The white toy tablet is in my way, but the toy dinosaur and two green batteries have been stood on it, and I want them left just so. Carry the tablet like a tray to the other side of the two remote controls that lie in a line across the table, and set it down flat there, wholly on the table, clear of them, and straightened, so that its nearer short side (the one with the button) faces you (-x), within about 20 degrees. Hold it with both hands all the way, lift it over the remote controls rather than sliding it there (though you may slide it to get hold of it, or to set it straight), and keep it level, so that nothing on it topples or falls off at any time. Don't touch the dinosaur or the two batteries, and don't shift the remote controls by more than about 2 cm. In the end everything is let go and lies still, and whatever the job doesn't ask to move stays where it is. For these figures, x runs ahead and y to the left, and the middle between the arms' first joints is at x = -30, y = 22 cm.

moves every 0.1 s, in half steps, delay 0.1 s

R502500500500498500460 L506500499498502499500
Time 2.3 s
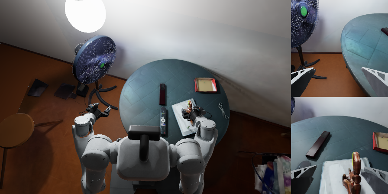C563 R575772372481558579597502522079e563759251 L428773377527558577595498468079e430758254

R506500499500498498460 L512500499495504497500
R514498499500496498460 L525498500491510496500
R518498496500492498460 L535496500488514495500
R526498496499488494466 L549496499486518493500
R530496497499486494483 L561498496481522490500
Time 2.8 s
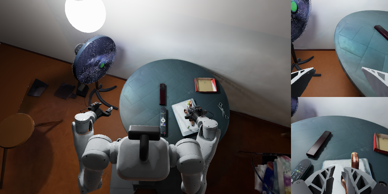C563 R577771371477559578596501528009e567758252 L434773376535563570592491462079e423756257

R540496497496484493500 L575498496481526490500
R547496497496482493500 L583500495479528491500
R553496500498478490500 L601514482474532496500e339392565
R558498501498474490500 L620520478472536496500e376410593
R563500504497474488500 L630522475479536499500e424446604
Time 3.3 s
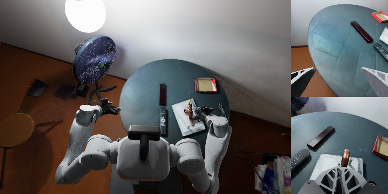C563 R586771370467562571589496545000e582752255 L454772375555567550580476445079e399745268

R565502507497474488500 L621520480490532502500
R562508510497472488500 L621514481496530501500
R560512512497472488500 L621514483499528502500e504504596
R555520516496472491500 L619518482504526507500e515504597
R554524518496474491500e564440542 L619520482507524511500
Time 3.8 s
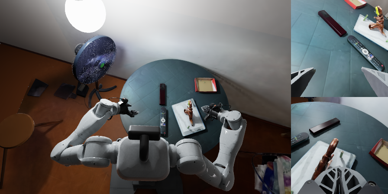C563 R600773372456567560573488567000e598743263 L485777371563571530564473428079e393741292

R546532520496474491500e560436543 L622520479507522511500
R543542515495472487500 L622522479509522512500
R534548514495472489500 L621526480510522514500
R526548516496472491500 L619530480510522514500
R518550514496472491500e521466563 L615534481510520516500
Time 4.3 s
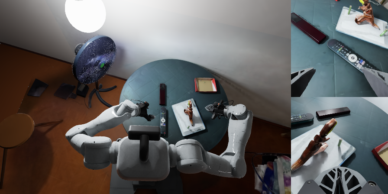C563 R610782376448573545552485584000e609732276 L515783367560576524553486416079e406745315

R512552516498472490500e513474563 L615538481509520519500e596494592
R508554508497472488500 L611542484508520517500e602488583
R502552508495474489500 L602544490508518517500
R494544508498478492500 L586548492504516516500
R490538509499480494500 L578546492501516512500e585476546
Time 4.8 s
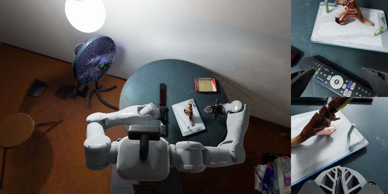C563 R612796377446579529527484595000e610729290 L542793363553583521539498408079e430745334

R490534502499482494500e498494533 L561546498500512510500e568466543
R491528504499484496500e501488529 L548544503502512510500
R500524498497486495500 L534540504500510508500
R498518500499490496500 L526534504499508504500
R494512501500494498500 L515522505e523466525
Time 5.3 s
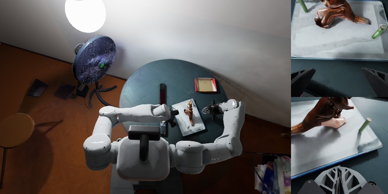C563 R610804378446582520512484598000e609729298 L556803362549586515529500404079e446739342

R498510499 L507516503500502502500e515462527
R498504500e507488503 L500508508
Re506488501 L499504502
R505500497
hold
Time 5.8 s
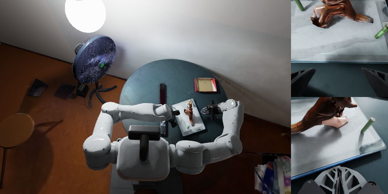C563 R609805378446582519510484598000e609729299 L557806362548586514528500404079e449735346

hold
hold
hold
R500510502 L503508503
R501518504501498498500 L503516505
R497528507 L504528507500502502500
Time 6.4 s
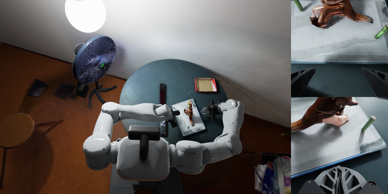C563 R610806378446582519510484598000e608729299 L558807363548586514528500404079e449734346

R497532507 L504534507e519484510
R493530504 L506530507e519482510
R490522502 L504524509
R489514498e506492499 L510514506
R488508495e509488494 L510508506
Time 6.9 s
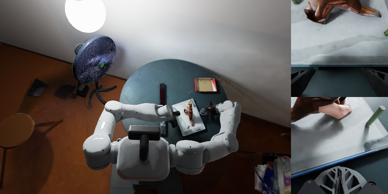C563 R608813379446582519509483598000e606731302 L560813364548587514527500404079e453732347

R492504492 L511502504
R487502497 L511500504
R487502497 L511496502500500498500e510486508
R489502496499498502500 L511494502e506484509
R487500499 L512488505503502497500
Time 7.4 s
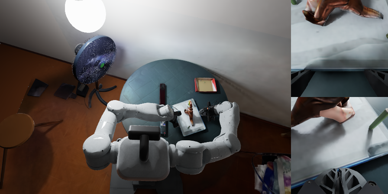C563 R607813378447583519509483598000e608730300 L562814364548587513527499404079e456731347

R484498502 L514484505503500495500
R484492502 L514480505
R484488502 L513474503
R486484501 L513468503
R486480501e511482495 L513466503
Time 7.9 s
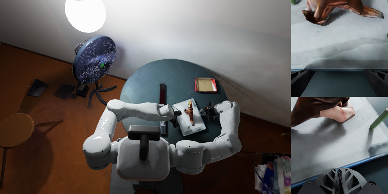C563 R607812378447583519509484598000e608729300 L562812364548587513527500404079e456730348

R486482501e511482495 L515468503e500478510
R487486499 L515470503e503478512
R486492501 L512478505
R485498499 L513484503
R484500500 L513488501
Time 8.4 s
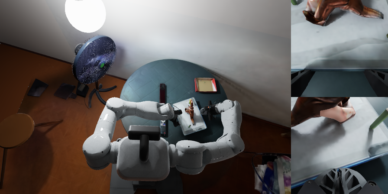C563 R607808378447583519510484598000e610726299 L562808365548587513527500404079e455727349

R484500500 L513488501
R484500500 L513488501
R484500500 L513488503
R484500500 L513488501
R484502500 L513488501
R482496500 L511484504
R482490500 L509480504
R476480502 L505468505
R474472502 L502458508
R468468504 L496454509
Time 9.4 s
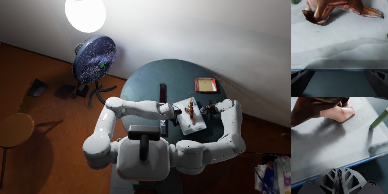C563 R606806378447583519510484598000e611725297 L561806365548587513527500404079e454726350

R464468503501498504500 L492454510501502496500e479466515
R456474504501500504500 L485462514e475462516
R452482505 L481468517503504495500
R443492503501500504500 L473480517503504495500
R441496504 L471484517503504495500
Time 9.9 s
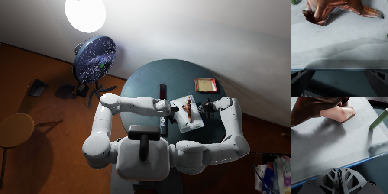C563 R599800380448583520512484598000e613722294 L554800367548587512525500403079e447720353

R433498504499500506500 L463488517
R430498506499502506500 L460488522501504496500
R421498506501502504500 L454488523501506496500
R417496507501502504500 L450488524503506495500
R417496503 L450488522503506495500
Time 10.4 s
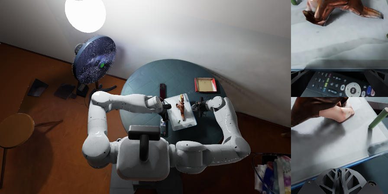C563 R587800382449583524517483597000e613722293 L541800372549587510521500402079e436715353

R417498503499500504500 L450488522501506498500
R415500506499502504500 L448488523501506498500
R415498506499502504500 L450488524501506496500
R413498504499500506500 L450490522501506496500
R413496504501500506500 L448490525503506497500
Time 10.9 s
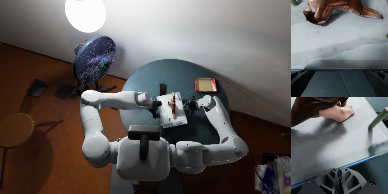C563 R572800385450583526522484596000e612725293 L525800377550586507516499401079e424709352

R413494504501500504500 L448490525503508497500
R413494504501500504500 L450488522501508496500e459494483
R411494507501500506500 L450490524501506496500e460498481
R414492508501502506500 L452490522501504496500
R413492506499502506500 L452490522501506496500
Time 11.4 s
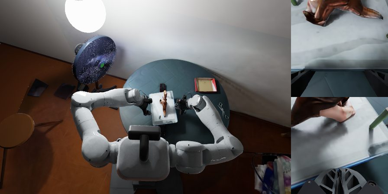C563 R556800388452583529527483595000e609730296 L509800382550586505510500401079e414706348

R411492505499500506500 L450490522501508498500
R411490507501500506500 L450490524501508498500
R411490507501500504500 L450490524501506496500
R411490507501500504500e463538519 L452492522499506496500e475502481
R411488507501500506500e461538519 L450492522500508498500e477506483
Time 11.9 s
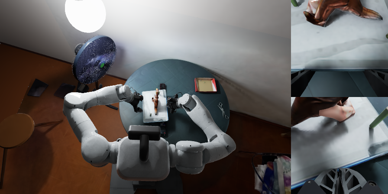C563 R540800390454583531532484593000e603736300 L494800387550586502505500400079e407703344

R419488505502502508500 L458492520501506496500
R423488506501500506500 L463490519501506496500
R426494501501500504500 L469496516501508496500
R431496504 L471500517501508496500
R436504501501498506500 L478508509500506498500
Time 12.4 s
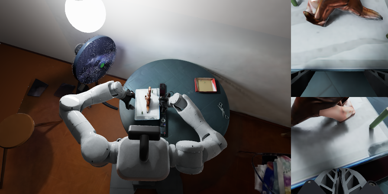C563 R527800393455583533537483591000e596743304 L480800393550586500499500400079e403703341

R441512502499498506500 L483514508501506498500
R448522496 L491522504501506496500
R452524497499498506500 L495528503499506496500
R460526497 L502530501499504496500
R464528494 L508530498499504496500
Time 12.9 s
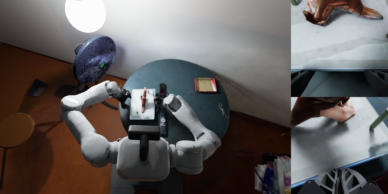C563 R519806395455582534539483591000e590747307 L472806395550587499497501400079e403705341

R470524493 L514526497499504496500
R474520494 L518522496499504496500e511526502
R478514493 L519514495e508522500
R480510492 L521506495499504494500
R487504497500498502500 L514502499500502498500
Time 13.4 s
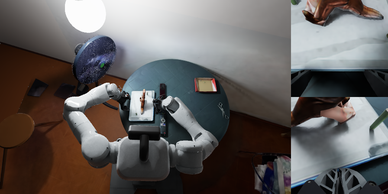C563 R518813394454582534539484591000e588749306 L471813395550587498496500400079e405710341

R494500499500500500500 L508500500
R500500500 L502500500
R506502501500500498500 L494500501500500500500
R504502501 L494500501
L496500501
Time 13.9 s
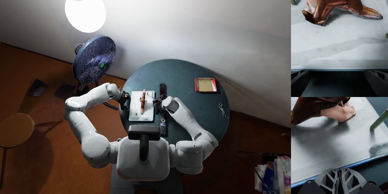C563 R518814394455582534539484591000e587749306 L471814395550586497495500400079e406710342

hold
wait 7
R506498499 L496498501
R510498500 L492498502
R514488499 L488490501
R516480500 L484482502
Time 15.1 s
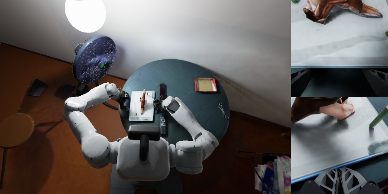C563 R519813394456583534539484591000e588749306 L469813396550587497495500400079e405710341

R518458500500502502540 L482462500
R521442501500502502540 L480446501
R519428504502500501540 L482432502
R517422504502500501540 L484426502
R511434504502500501535 L490438502
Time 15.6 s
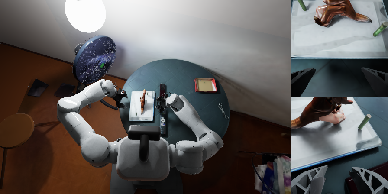C563 R524802394456583533539485591050e593745306 L464802396550587497496499400079e400704338

R507448504504500501521 L495454503e482492484
R502472501502498500507 L498478500e489502488
R500488502 L504492501
R500496502 L503502497
L501502498
